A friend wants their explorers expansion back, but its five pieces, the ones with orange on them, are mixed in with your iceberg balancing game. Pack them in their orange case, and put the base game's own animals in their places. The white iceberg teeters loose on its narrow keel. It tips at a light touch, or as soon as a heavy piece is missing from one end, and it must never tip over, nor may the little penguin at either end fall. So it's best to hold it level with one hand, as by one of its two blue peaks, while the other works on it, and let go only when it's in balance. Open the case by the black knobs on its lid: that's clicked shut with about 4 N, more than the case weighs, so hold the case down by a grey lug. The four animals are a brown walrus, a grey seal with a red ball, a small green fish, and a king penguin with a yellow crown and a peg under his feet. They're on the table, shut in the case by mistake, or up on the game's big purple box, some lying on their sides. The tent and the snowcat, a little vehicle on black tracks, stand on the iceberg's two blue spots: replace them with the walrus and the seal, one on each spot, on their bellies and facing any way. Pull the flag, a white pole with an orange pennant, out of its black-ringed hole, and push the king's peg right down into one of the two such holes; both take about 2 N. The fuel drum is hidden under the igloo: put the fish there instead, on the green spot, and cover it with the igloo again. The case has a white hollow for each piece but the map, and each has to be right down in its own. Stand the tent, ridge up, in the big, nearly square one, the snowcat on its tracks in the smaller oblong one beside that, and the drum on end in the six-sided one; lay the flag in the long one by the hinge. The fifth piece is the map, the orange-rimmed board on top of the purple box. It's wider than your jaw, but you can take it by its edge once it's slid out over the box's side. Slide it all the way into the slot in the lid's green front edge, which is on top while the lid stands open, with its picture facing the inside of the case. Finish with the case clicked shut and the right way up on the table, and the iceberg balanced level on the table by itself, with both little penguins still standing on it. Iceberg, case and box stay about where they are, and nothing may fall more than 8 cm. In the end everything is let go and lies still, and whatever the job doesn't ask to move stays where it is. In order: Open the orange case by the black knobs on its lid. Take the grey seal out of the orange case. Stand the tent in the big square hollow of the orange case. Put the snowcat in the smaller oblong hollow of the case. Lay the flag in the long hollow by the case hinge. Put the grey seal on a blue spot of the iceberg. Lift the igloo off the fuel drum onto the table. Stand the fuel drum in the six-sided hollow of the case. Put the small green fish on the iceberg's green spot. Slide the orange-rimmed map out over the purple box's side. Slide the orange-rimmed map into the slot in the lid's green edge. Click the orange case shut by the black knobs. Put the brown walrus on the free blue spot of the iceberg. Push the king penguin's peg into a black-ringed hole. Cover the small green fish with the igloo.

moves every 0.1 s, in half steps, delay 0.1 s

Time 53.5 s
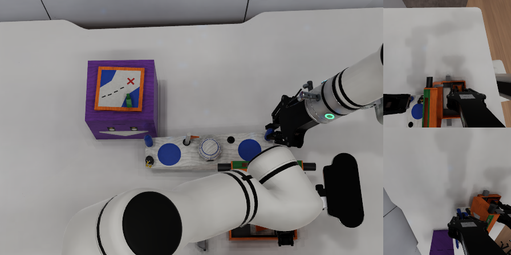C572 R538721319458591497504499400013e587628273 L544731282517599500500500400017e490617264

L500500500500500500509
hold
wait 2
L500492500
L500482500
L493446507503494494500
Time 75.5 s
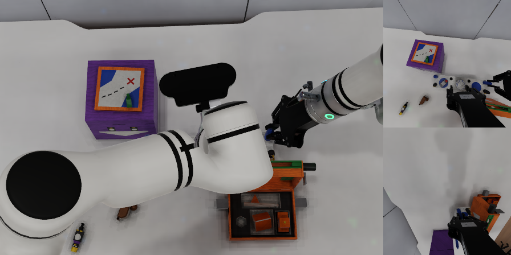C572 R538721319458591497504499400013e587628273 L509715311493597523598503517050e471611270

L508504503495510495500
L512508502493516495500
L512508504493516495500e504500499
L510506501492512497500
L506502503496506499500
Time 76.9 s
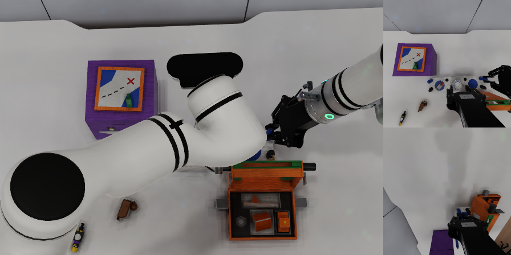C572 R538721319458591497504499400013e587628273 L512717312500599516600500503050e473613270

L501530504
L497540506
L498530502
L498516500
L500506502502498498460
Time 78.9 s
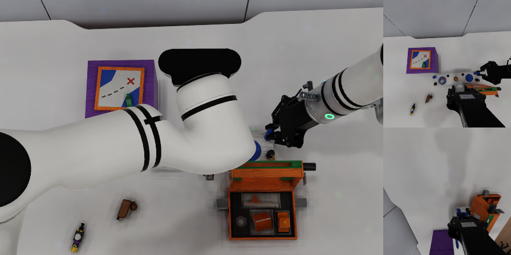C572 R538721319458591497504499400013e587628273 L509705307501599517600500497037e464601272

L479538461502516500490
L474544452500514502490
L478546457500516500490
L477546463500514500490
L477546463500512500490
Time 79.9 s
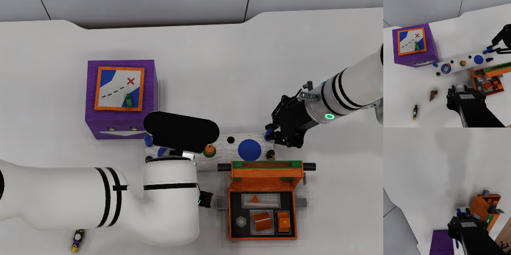C572 R538721319458591497504499400013e587628273 L501723292503599517598500480037e455610269

L500518498
L500516500
L500516500
L502516500
L500516498
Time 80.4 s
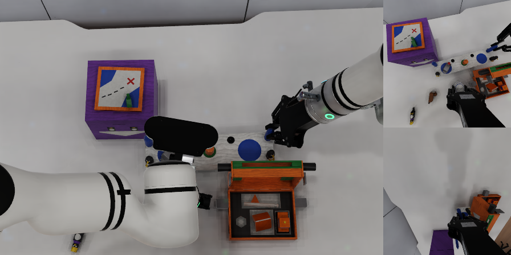C572 R538721319458591497504499400013e587628273 L501728292503599517598500480037e456613269

L500510500
hold
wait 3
L500502500
L500506500
L500516500
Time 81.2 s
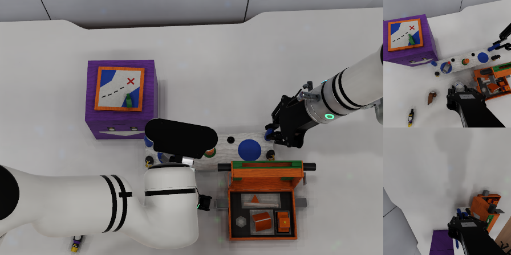C572 R538721319458591497504499400013e587628273 L501730292503599517598500480037e457615268

L500526500
L500520498
L500508498
L500502500500500498515
L500500500500500498515
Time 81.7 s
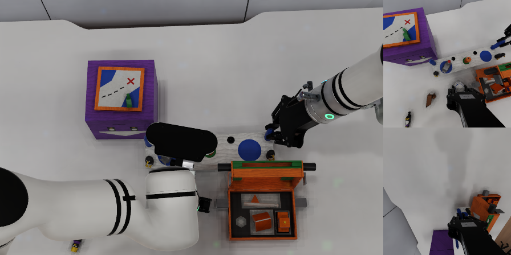C572 R538721319458591497504499400013e587628273 L501733292504599517598500479037e457617268

L498500500500500500513
hold
hold
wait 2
L500490502
L500482502
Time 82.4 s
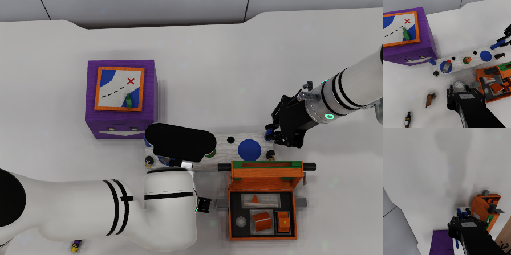C572 R538721319458591497504499400013e587628273 L501733292504599517598500479050e457616268

L502444502
L502412500
L505394509
L505394509
L515398524502490500500
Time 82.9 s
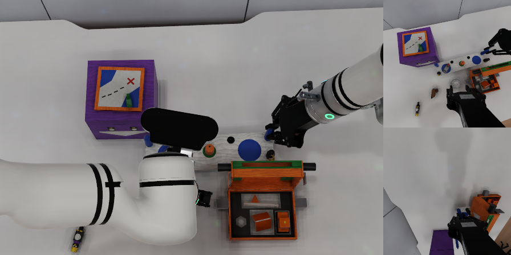C572 R538721319458591497504499400013e587628273 L501716292504599516598500480050e454605270

L523404539502480500500e525430507
L535442555500478498477e543460508
L540476564500480498477
L535496551500484500485
L531524539500486500500
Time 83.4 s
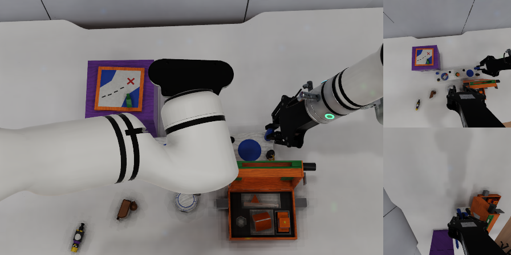C572 R538721319458591497504499400013e587628273 L507701303501599517600500495029e461596272

L524548532498488500500
L519554525498490498500
L512536516500492498500
L505532507
L503532506
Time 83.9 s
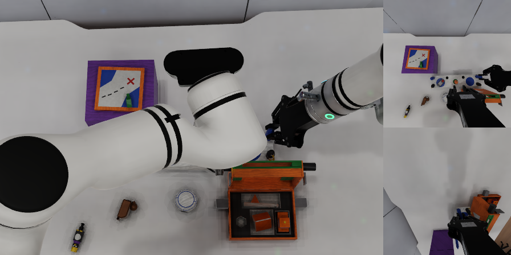C572 R538721319458591497504499400013e587628273 L512710310500599517600499504028e470604272

L499530504
L499524504
L499520504
L500518502
L502518502
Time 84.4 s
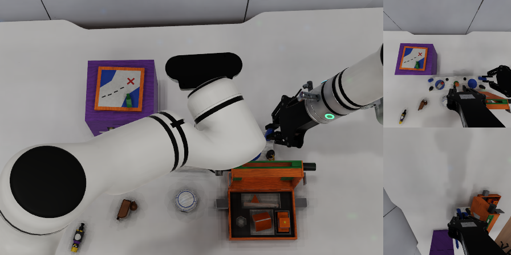C572 R538721319458591497504499400013e587628273 L512716312500599517600499504028e472608271

L502518502
L502516502
L500512502
L500506500
hold
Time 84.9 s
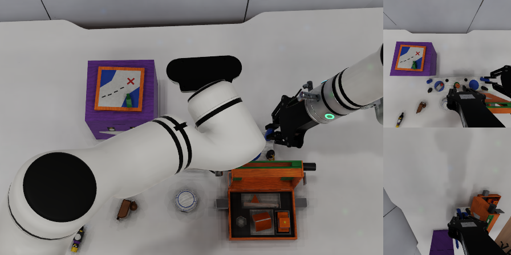C572 R538721319458591497504499400013e587628273 L512719312500599517600499504028e474611270

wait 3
L500508502
L500514502
L499522504
L499528504
L500522502
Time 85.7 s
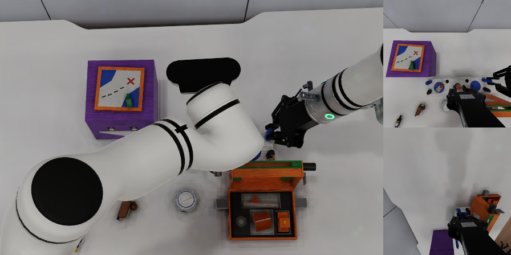C572 R538721319458591497504499400013e587628273 L512722313500598517600499504028e475613269

L502512498
L502504500498498500472
L502502500498498500472
L500500500500500500484
L502500500500502500487
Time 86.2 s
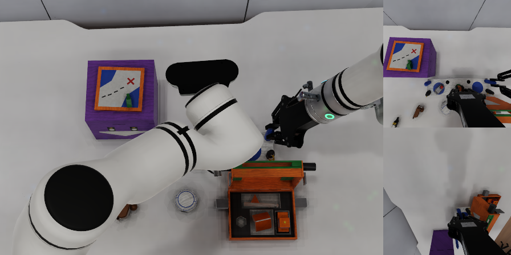C572 R538721319458591497504499400013e587628273 L512725313500599516600499505014e477616268

L502500500500500500487
L500500500500498500487
L500490498
L501482496
L499444494
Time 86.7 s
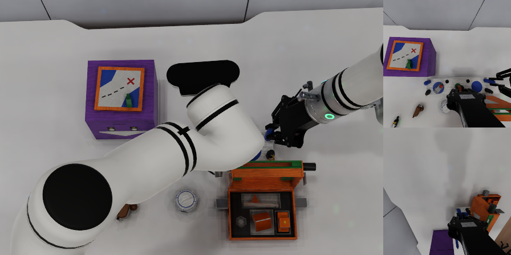C572 R538721319458591497504499400013e587628273 L512724313500599516600499505014e476614269

L499412490
L502398488
L507404481
L517436462
L527464447502504500490e510450501
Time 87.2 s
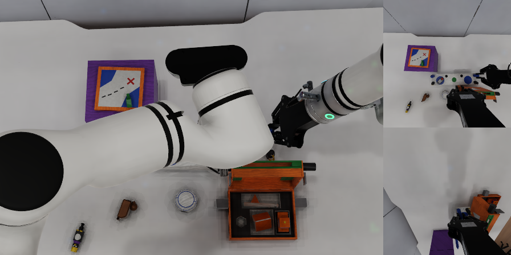C572 R538721319458591497504499400013e587628273 L513704308500599516600499506014e470600272

L533478436500506500490e518458498
L521484466
L519502466
L525514453502502500490
L532518440500506500490
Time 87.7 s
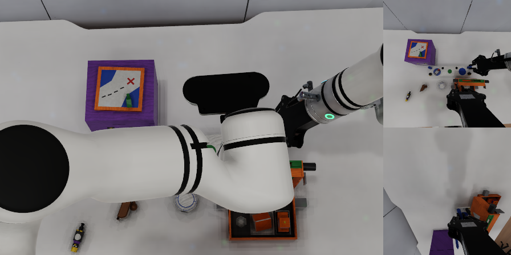C572 R538721319458591497504499400013e587628273 L519701296500599517600499505014e473593272

L524534455
L518554468500504502490
L514558472
L511562477500502500490
L509566481
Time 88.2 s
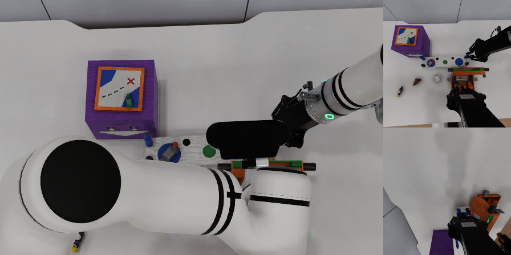C572 R538721319458591497504499400013e587628273 L524711286500599517600500502014e480599271

L506562483e526536489
L506544489500502500490e521522493
L503534496
L504532501
L500530500
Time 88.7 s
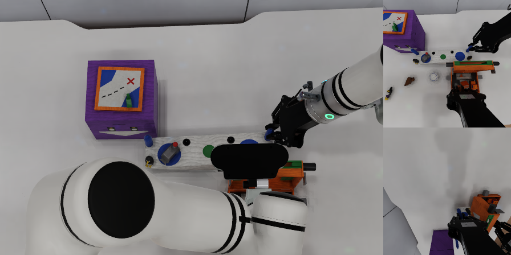C572 R538721319458591497504499400013e587628273 L526724283500599517600500500014e485607269

L500526498
L500520500
L500518500
L500516502
L500516500
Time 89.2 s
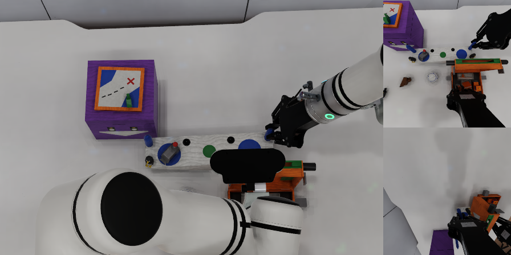C572 R538721319458591497504499400013e587628273 L526729283500599517600500500014e486611268

L500516500
L500512500
L500506500
hold
hold
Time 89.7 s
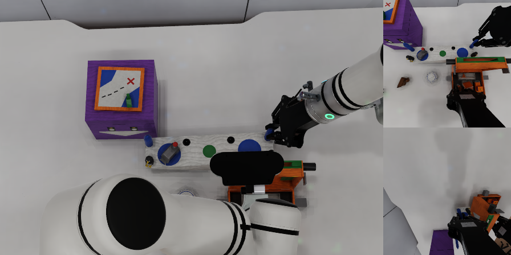C572 R538721319458591497504499400013e587628273 L526731283500599517600500500014e486613267

hold
L500504502
L500508502
L500508500
L500508500
L500506500
L500506500
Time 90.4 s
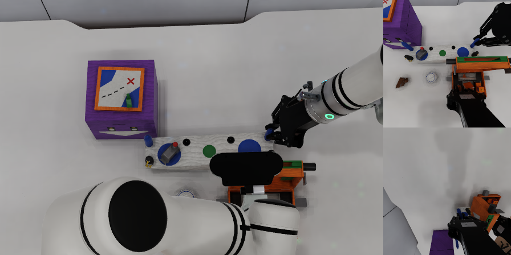C572 R538721319458591497504499400013e587628273 L526733283500599517600500500014e486614267

L500504500
hold
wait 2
L500500500500500500514
L500500500500500500508
L500500500500500500506
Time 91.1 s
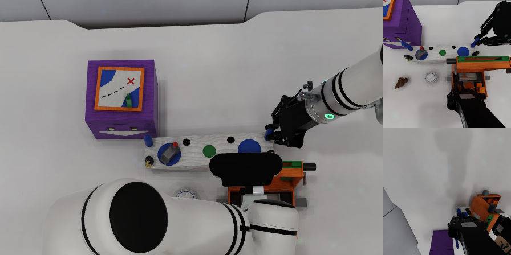C572 R538721319458591497504499400013e587628273 L526734283500599517600500500019e486615266

hold
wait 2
L500492500
L500484500
L500446502
L500414502
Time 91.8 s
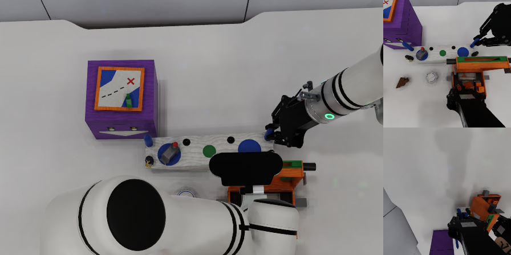C572 R538721319458591497504499400013e587628273 L526731282500599517600500500022e485612267

L487402520
L471406532502496500500
L455410548502494500500
L451414550500494500500
L449436552500492500500e451444503
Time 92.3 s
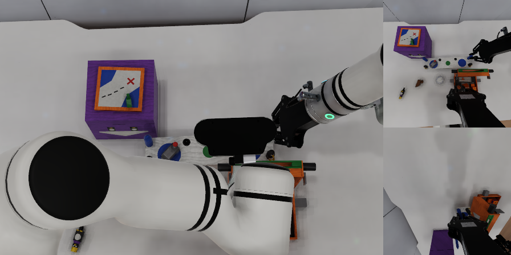C572 R538721319458591497504499400013e587628273 L519709289500599517600500502022e476596271

L449458546500494500500e458462500
L456470540500494500500
L456482544500494500500
L449492548500494500500
L445496549500492500500
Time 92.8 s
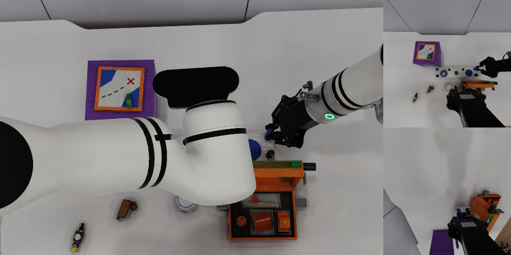C572 R538721319458591497504499400013e587628273 L507700301499599517600500505022e466589272

L447498549500492500500
L447500549500494498500
L445500549500494500500
L447504549500492500500
L449506550498494498500
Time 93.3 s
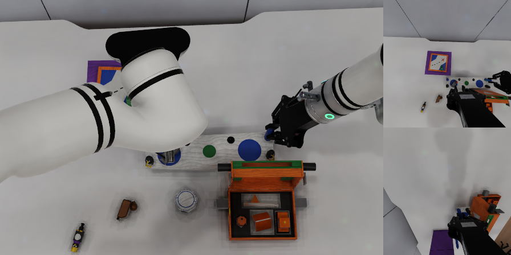C572 R538721319458591497504499400013e587628273 L494700314498598518600501509022e458591271

L450508544498494498500
L468506526500494500500
L479508517500496500500
L479508519
L475508521
